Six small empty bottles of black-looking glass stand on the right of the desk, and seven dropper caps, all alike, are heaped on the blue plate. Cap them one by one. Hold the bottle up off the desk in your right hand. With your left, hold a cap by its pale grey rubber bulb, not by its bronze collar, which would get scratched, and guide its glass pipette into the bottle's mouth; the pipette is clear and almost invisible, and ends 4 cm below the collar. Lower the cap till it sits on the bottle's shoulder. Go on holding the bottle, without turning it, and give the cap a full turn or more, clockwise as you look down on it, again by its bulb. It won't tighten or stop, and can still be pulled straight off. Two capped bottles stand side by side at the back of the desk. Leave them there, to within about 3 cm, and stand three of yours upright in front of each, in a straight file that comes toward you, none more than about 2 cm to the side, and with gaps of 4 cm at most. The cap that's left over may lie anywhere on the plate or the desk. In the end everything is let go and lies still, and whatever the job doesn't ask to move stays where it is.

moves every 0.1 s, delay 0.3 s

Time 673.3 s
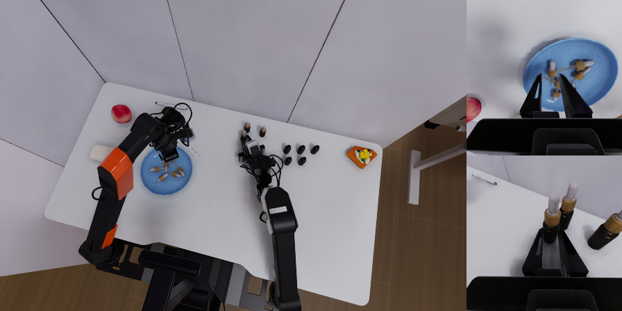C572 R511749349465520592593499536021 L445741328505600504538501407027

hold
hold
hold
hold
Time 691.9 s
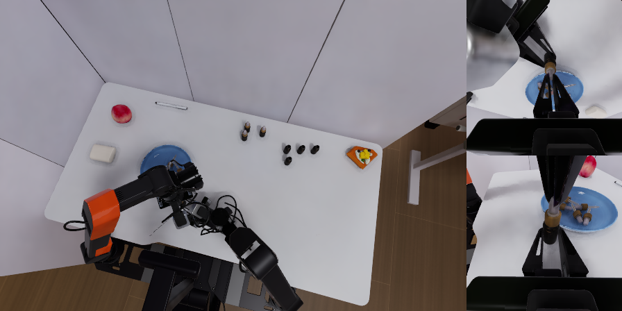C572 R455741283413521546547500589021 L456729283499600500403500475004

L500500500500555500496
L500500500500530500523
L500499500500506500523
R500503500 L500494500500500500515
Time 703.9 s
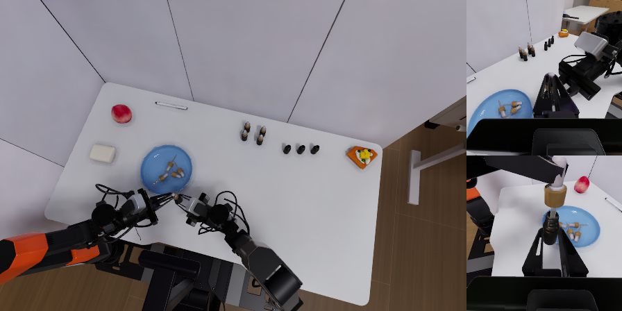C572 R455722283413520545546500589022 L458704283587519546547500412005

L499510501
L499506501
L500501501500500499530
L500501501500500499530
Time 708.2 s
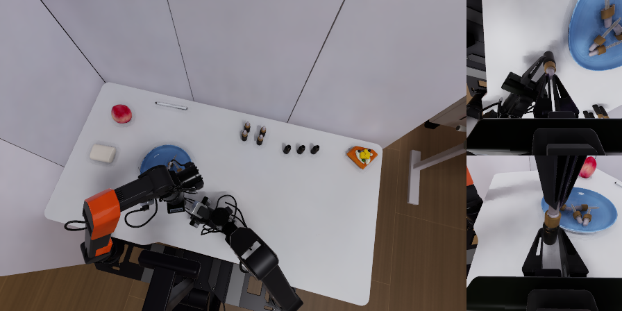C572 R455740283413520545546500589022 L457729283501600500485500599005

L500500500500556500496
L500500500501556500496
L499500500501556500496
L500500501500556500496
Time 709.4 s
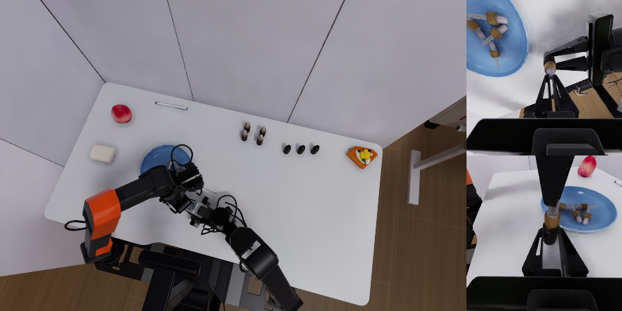C572 R455741283413521545546500589022 L456729282499600498560499420005

L502500501500556500496
L501500501500556500496
L501501500500556500496
L501501500500556500496
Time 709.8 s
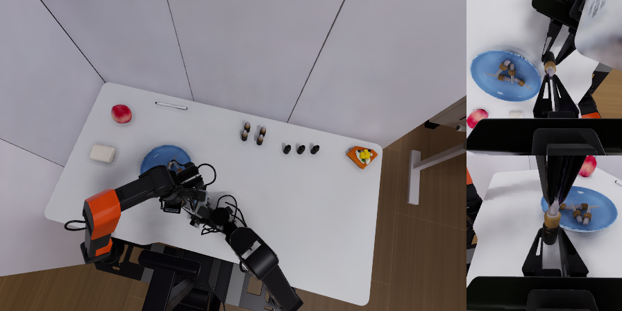C572 R455741283413521545546500589022 L456730283499600499489499401005

L501500500500556500496
L501500500500556500496
L501501500500556500496
L501501500500556500496
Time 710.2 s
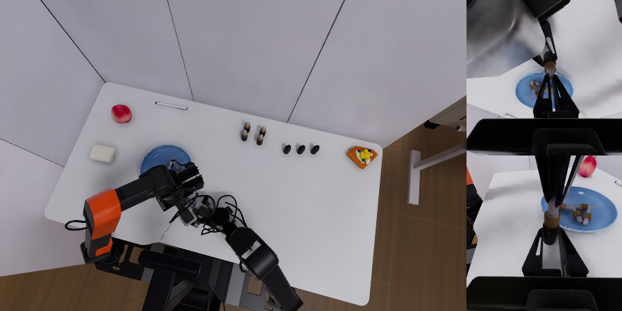C572 R455741283413521545546500589022 L456729283499600500412499453005

L501500499500556500496
L500500499500556500496
L500500500500531500518
L500499500500506500518
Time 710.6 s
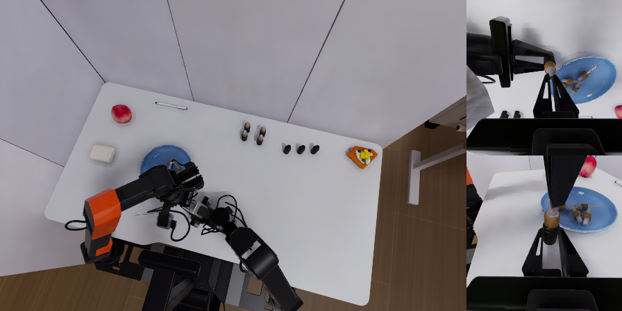C572 R455741283413521545546500589022 L456729283500600500407499536005

L500500500500476500512
L500500500500452500500
L500500499500446500500
L500500499500445500500
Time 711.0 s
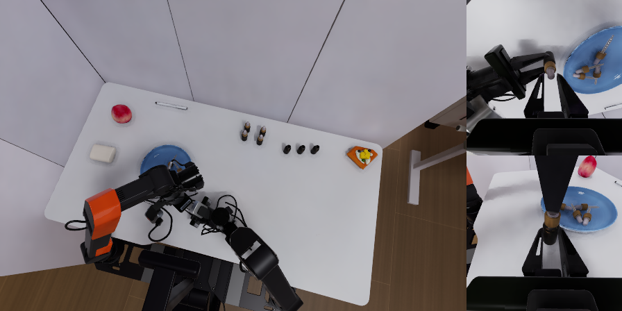C572 R455741283413521545546500589022 L456729283500600501427500568020

L500500499500445500500
L500500500500446500500
L500500500500470500479
L500500499500495500479
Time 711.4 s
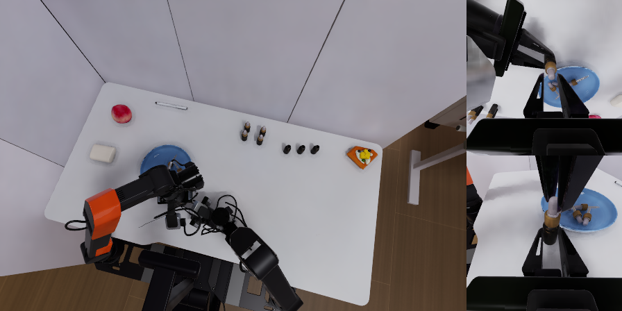C572 R455741283413521545546500589022 L456729283499600500401499485021

L500500499500501500492
hold
hold
hold
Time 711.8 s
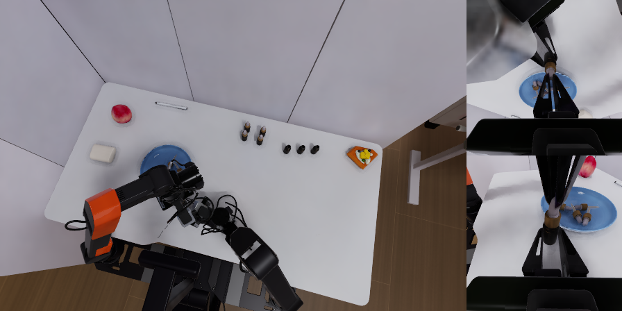C572 R455741283413521545546500589022 L456729283499600500413499450005

L500501500500524500496
L500501500500549500496
L501501500500555500496
L500500500500554500496
L500500500500554500496
L500500500500554500496
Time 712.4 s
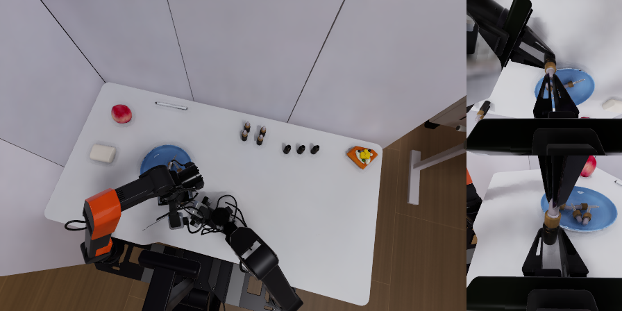C572 R455741283413521545546500589022 L456730283499600500401499485004

L500500500500530500523
L500500500500506500523
R500502500 L500494500500500500516
R500505500 L500489500
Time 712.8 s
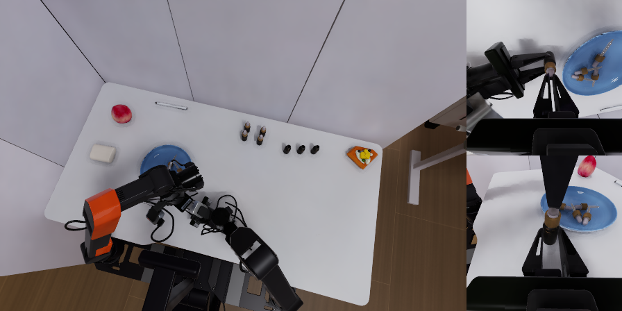C572 R455741283413521545546500589022 L457730283500600500425500566008

R509506510500504499490 L500490502
R519506520499509499490 L499496504
R535504536499516499490 L496501513501496499500
R547503547499521499490 L493503522502493499500
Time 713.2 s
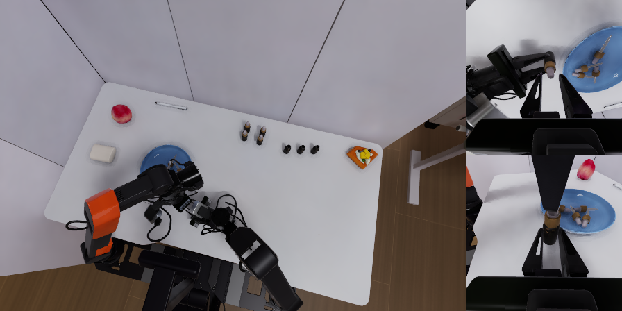C572 R455740283413519546546500589022 L456727283500600500427500569026

R555503552499523499490 L488508532504488498500
R558503552499523499490 L484513538505485497500
R560504552499523500490 L479516538506484497500
R561505551499522500490 L478516535505484498500
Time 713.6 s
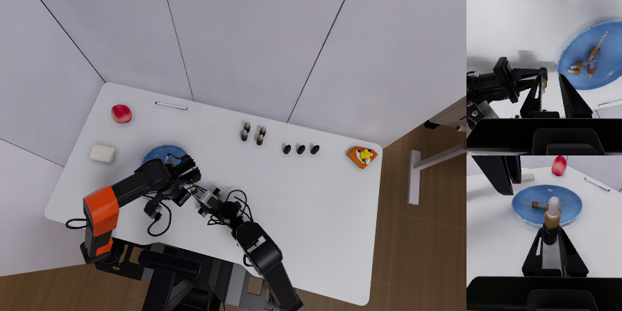C572 R467741297424520562563499577022 L455728289503600502423500564026

R560508551499521499490 L476517530505484498500
R560510552499520500490 L476518528505484498500
R553514550499517500490 L475517523504486499500
R548520549498514500490 L477517520504488499500
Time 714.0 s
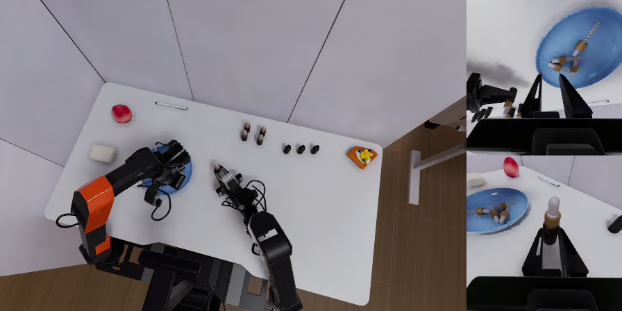C572 R486740314442519580581499559022 L450733302506599510413500549026

R532522537498509500490 L482516514503491500500
R520523525498505499490 L486513509502493500500
R509520512497502499490 L492508504501496500500
R505515505 L495504502
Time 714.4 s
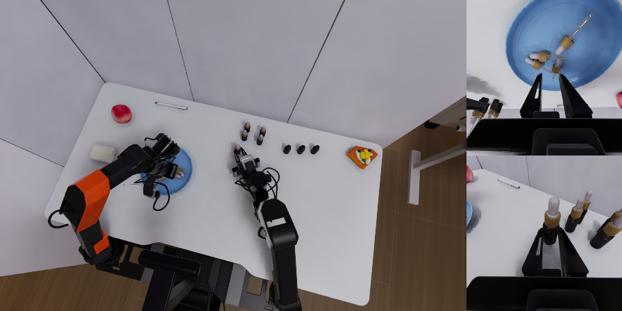C572 R506743335462518591592499538022 L441741312507598518405501531026

R504509502 L497501501
R503505501 L498500501
R503503501 L498500500
R503503501
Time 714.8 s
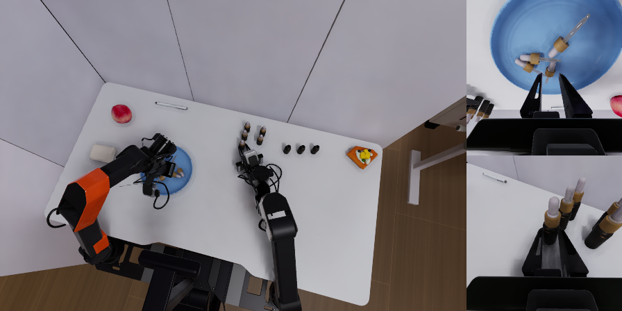C572 R509748339465520591593499536022 L439744314506598519404501527026

R503503501
R503503500
R503502500
R502502500
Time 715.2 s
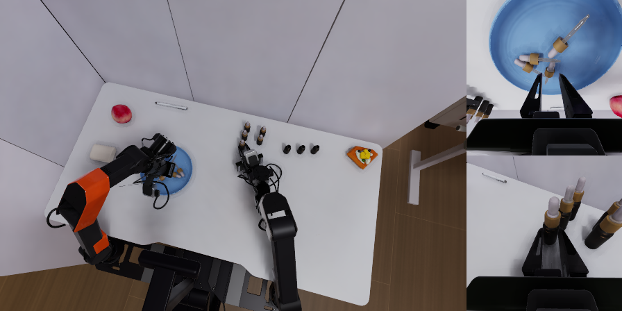C572 R509748340465520592593499536022 L439744314506598519404501527026

hold
hold
hold
hold
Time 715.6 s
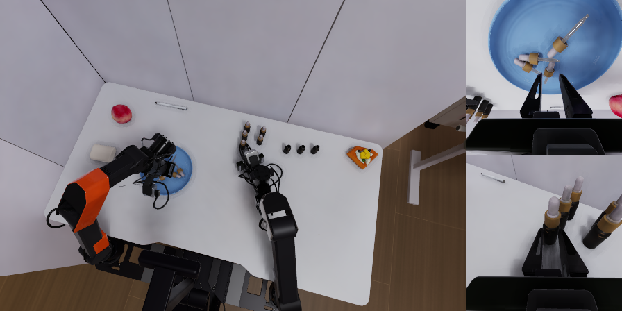C572 R510748340465520592594499535022 L439744314506598519404500527026

R500500500500500500519 L499509504
R500500500500500500519 L497519507499498500500
R504493491500500500515 L498524506
R508486482 L500526504
R523471473500499499500 L501519502
R536459469500498498500 L501512501
R560461481499498497500 L501505500499501500474
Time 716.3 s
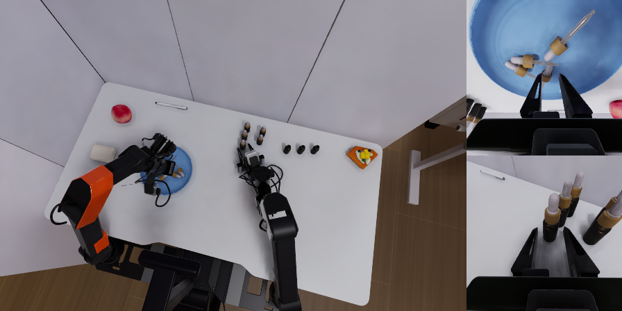C572 R510749339466521591594500535039 L438749316505598520403500524026

R576467492499497496500 L501502499500501500474
R589477500499499497500 L501502499500501500487
R591483501499500498500 L501502499
R590488498500500500500 L501499498
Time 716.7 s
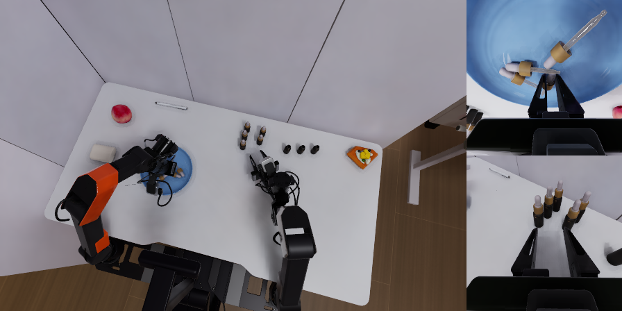C572 R521741328460526588591498542039 L438754317505598520403500524013

R590490494501499502500 L501495498
R588499490502500504500 L501488497
R587507488503501505500 L501483497
R564522495503501504500 L502479498
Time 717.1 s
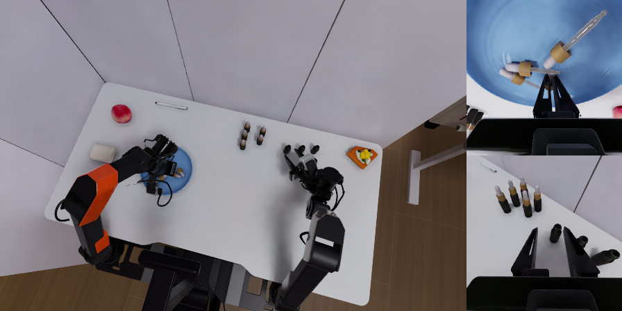C572 R556734327454529584587497549039 L438754317505598519403500524005

R542533503502502504500 L502478498
R514536508500500503500 L502483498
R500533510 L503487499
R496520507 L503493499
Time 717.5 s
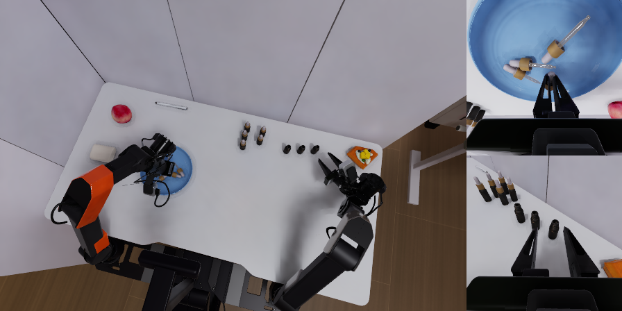C572 R582734324452522585587497550039 L437749316504598518403499524005

R495508504 L503496500
R497502502 L502498500
R498500502 L502498500
R498499502 L502498500
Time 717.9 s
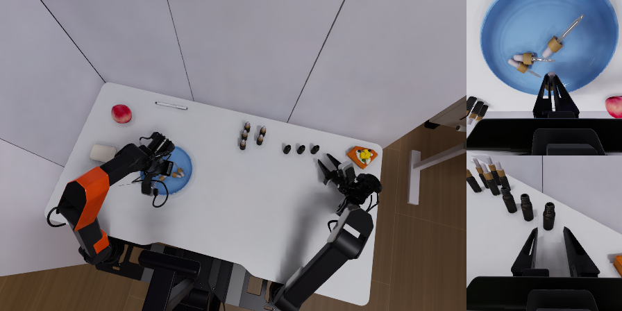C572 R585745326451521585587500550039 L437745315504598518403500524005

R498499502 L502498500
hold
hold
hold
hold
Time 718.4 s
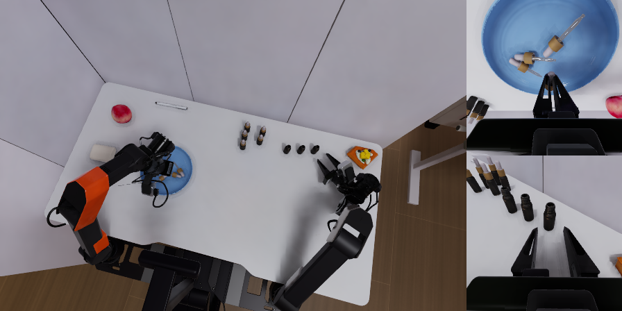C572 R585745327451521585587500550039 L437744315505598519403500525005

R496504508
R491507516
R487510519
R487512519
R490510514500499501492
R493508509500499501492
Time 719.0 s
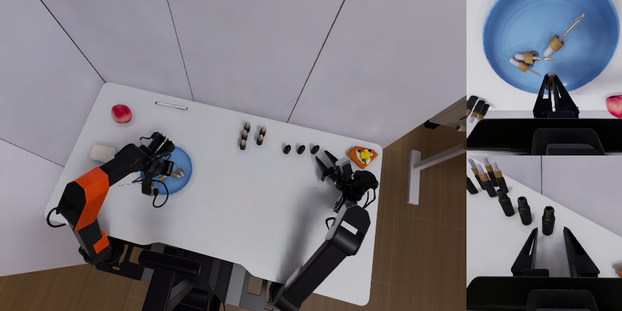C572 R584746330452521585587499549039 L437744315505598519403500525005

R497505504500500500464 L503498499501495497496
R499502501500500500468 L507495499502490494496
R500501500500500500479 L512489497504484489496
R500500499500500500479 L515486495505479485496
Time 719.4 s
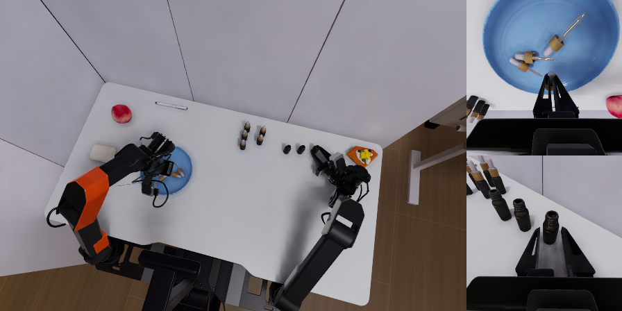C572 R580749336451520585587500550027 L438744315505598519403500523005

R502487498499500500479 L518482492505476481496
R503473496 L520480490504474478496
R499452495 L519478488502475476496
R494437494503498498490 L518477487500476475496
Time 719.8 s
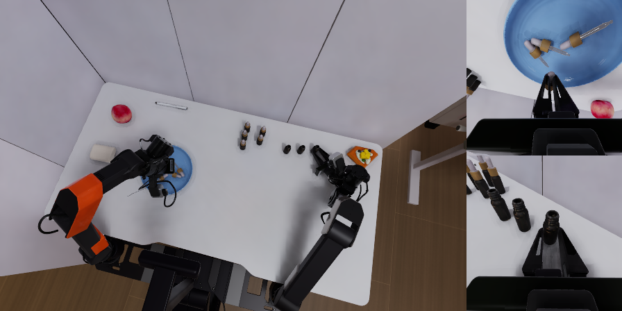C572 R580749336451521585587500550021 L443739315515595528402517495005

R469442497503495498490 L516477486498476473496
R447454502503493497490 L516477485497477472496
R425473502501491498490 L513477483495479472496
R417484500500490499490 L512476482493481472496
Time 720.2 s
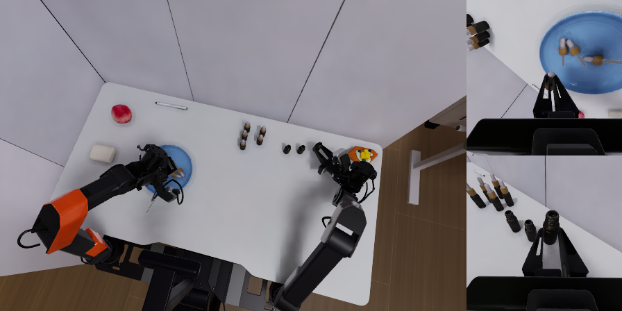C572 R578735334450522584586502551021 L450729311533585540423549459005

R414491495499489499490 L510476481491482471496
R415493492500489499490 L510476481490483470496
R415494486501489499490 L508476480488485470496
R416496481501489500490 L506476479486487470496
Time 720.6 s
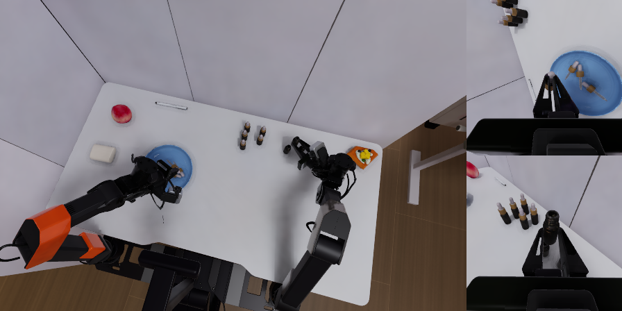C572 R552727335442523578581500559021 L456719305551572547467567434005

R418496474500489500490 L503477478485488470496
R420496470500489500490 L502477477484489470496
R422495464501488500490 L500478476483492470496
R424495459501488500490 L499479477482493470496
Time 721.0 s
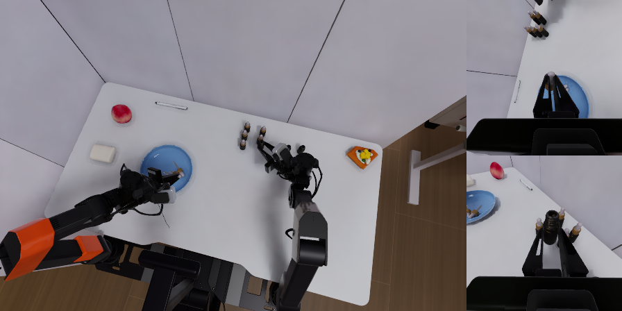C572 R525726332434524572574500568021 L459710299565557550509560420005

R427495453501489501490 L496482477481495472496
R429494449502489501490 L495483477481497473496
R434494444501489501490 L495490482486499479496
R437494441501489501490 L496496487491500486496
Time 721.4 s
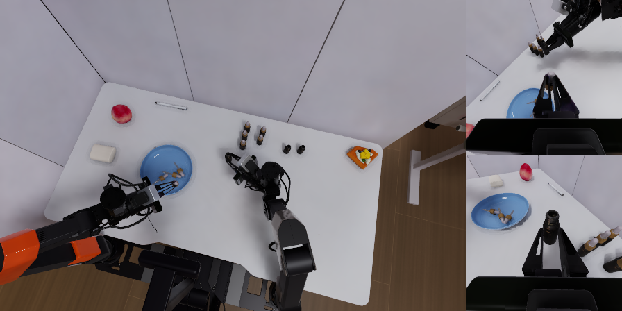C572 R492726318425524562563500577021 L459699290580535549545520413005

R443492440501489502490 L497502493495500494496
R447492439501489502490 L499504496
R463493456501492501490 L500503498
R475493471500494501490 L500503499
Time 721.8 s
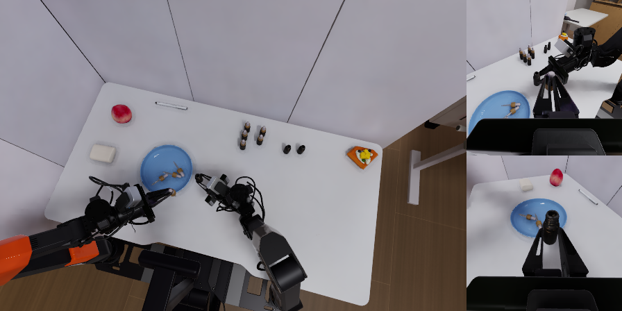C572 R468724298418522552554499584021 L458694284586521546549491413005

R490495488 L500502500
R496497495 L500502500
R500498499 L500502500
L500502500
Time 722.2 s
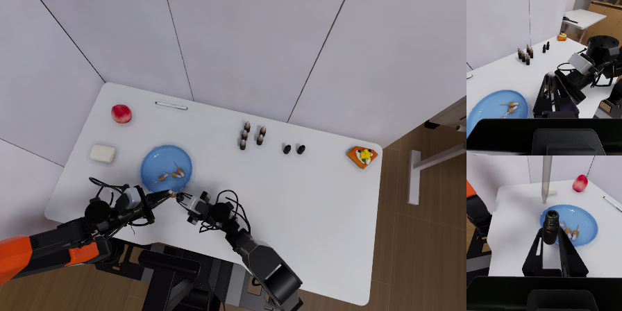C572 R455722284413521545546500589021 L457695283587520546548490413005

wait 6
L499503503
L498505505
L498509505
L499511503
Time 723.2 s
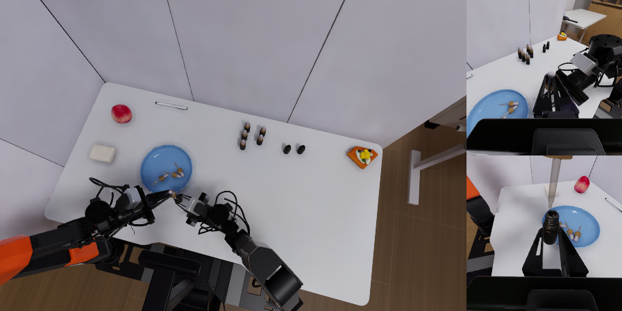C572 R455722283413521544545500589021 L457695283587521546548490413005

L500508501
L500504500
hold
hold
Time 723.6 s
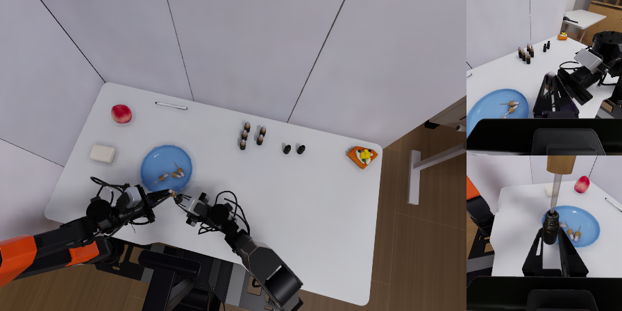C572 R455722283413521544545500589021 L457698284587520546548490413005

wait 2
L500504498505500501496
L501509496510500502496
L501520496506501502496
L501526497
L500526499
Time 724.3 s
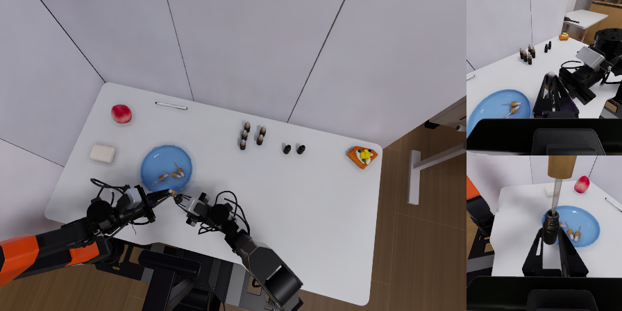C572 R455722283413521544545500589021 L457699284586518547549495413005

L500523500
L500518500
L500515500
L500509500
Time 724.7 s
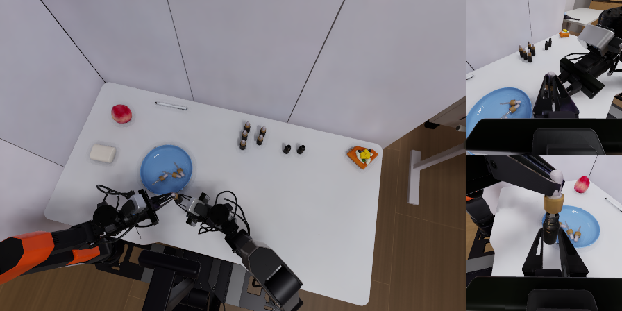C572 R455722283413521544545500589021 L457707283587517547548498412005

L500506500
L500502500499500500530
L500501500499500501530
R500503500 L497502498487497500521
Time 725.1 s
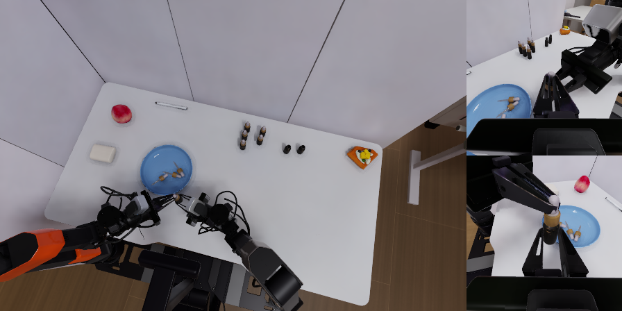C572 R455722283413521544545500589021 L457711283587518547548498412005

R500505500 L493503497474495499500
R500510500 L492497496463489498500
R500515500 L493496496455485498500
R500517500 L497495498455481499500
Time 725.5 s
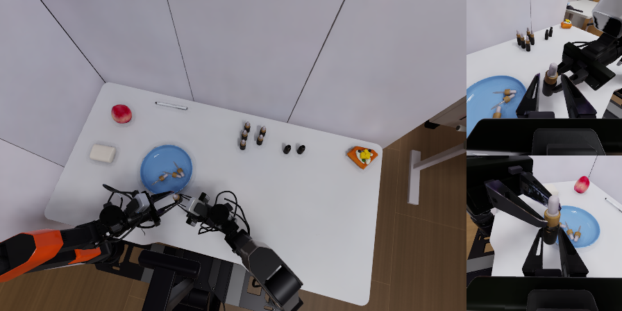C572 R455722283413521545545500589021 L456714283585524546550491414033

R501518500 L499496499456478500500
R501518500 L501499501457474502500
R501518500 L502501501458471504500
R501517500 L504502503462468506500
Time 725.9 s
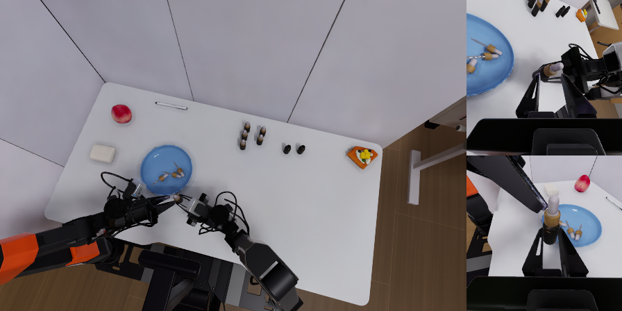C572 R454725283413519545546500589021 L453716281575553540566440456034

R501517500 L506504504464466507500
R501517500 L507507504467463508500
R501518500 L508509504469461510500
R501518500 L508511504472460512500
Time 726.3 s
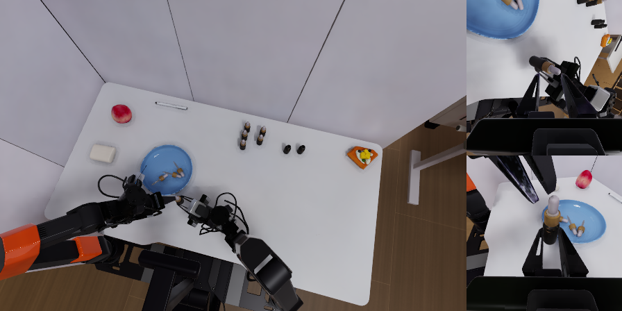C572 R454730283413520545546500589021 L453717281555578529573438530034

R501518500 L508513504475458514500
R501517500 L507517504479456516500
R501517500500501499490 L506519504481456517500
R501515500 L505517503488468514500
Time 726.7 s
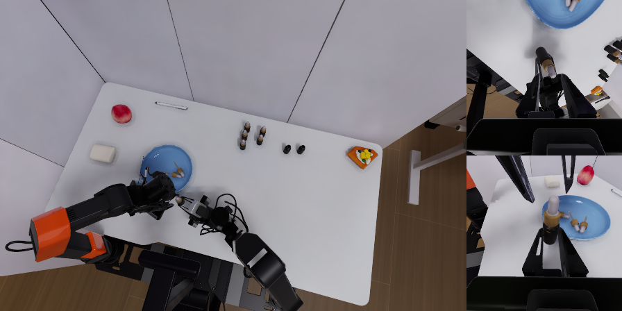C572 R454734283413519545546500589021 L455721282529595515542473587034

R501513500 L504514503493479510500
R501508500 L501506501497490505500
R501504500 L500501501499497501500
R501502500
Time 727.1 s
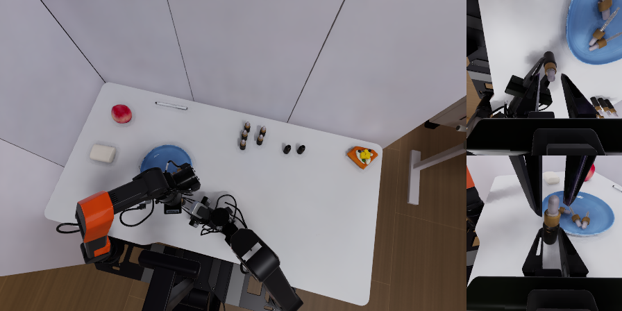C572 R454739283413519545546500589021 L456729283503600502491499600034

R501502500
R501502500
hold
L499498500500500500487
L499497500500500500487
L499498500500500500472
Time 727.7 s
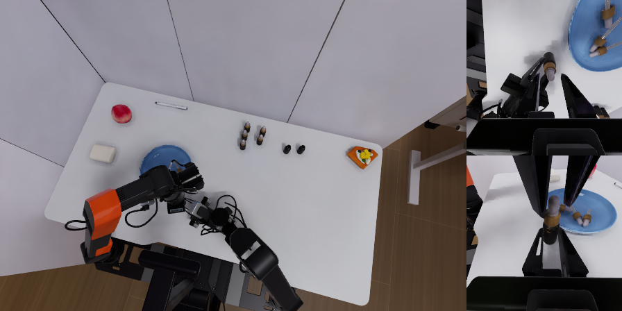C572 R454740283413520545546500589021 L456730283500600500486500599034

L500500500500500500478
L500501500500500500492
hold
L499500500500525500500
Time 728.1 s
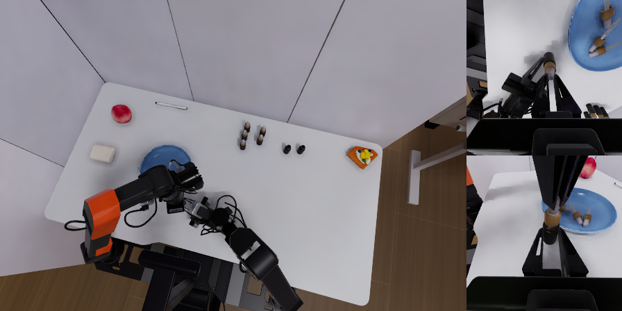C572 R454740283413520545546500589021 L456729283500600500486500599008

L500500500500549500500
L500500500501555500496
L499501500501556500496
L500501500500556500496
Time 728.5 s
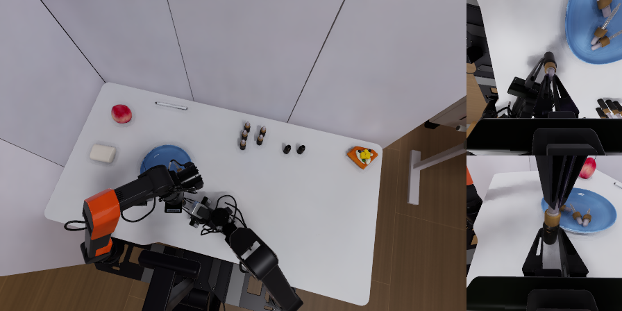C572 R454740283413520545546499589021 L456729283501600499512500599005

L500500500500556500496
L499500500500556500496
L499501500501556501496
L499501501501556501496
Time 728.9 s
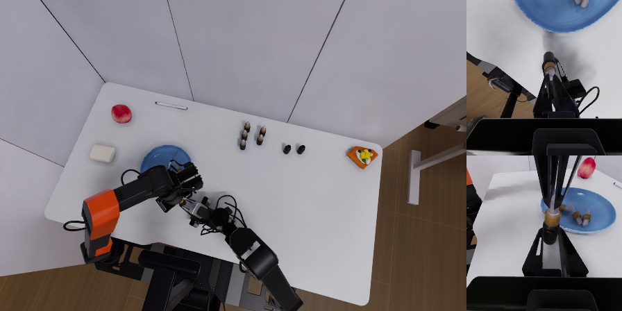C572 R455740283413520546547499588021 L456729282501600499583500556005

L500501500500556500496
L500501500500556500496
L499501500501556501496
L499500501501556500496
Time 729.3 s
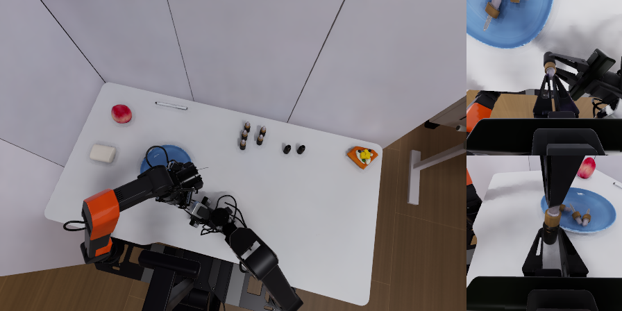C572 R455740283413520546547499588021 L456729282500600498599499484005

L500500501500557500496
L501500501500557500496
L500501501501556500496
L500501501501556500496
